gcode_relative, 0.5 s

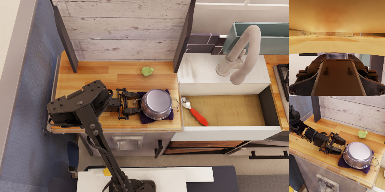R 264 -12 179, 9 -97 -22, 100 9 -2, 35. Camera 0 -3 838, 40 -5 -91, -2 -100 5

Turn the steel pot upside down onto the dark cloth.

G91 G1 X-0.2 Y0.2 Z-3.4 A0.4 B0.3 C0.1 S0.0
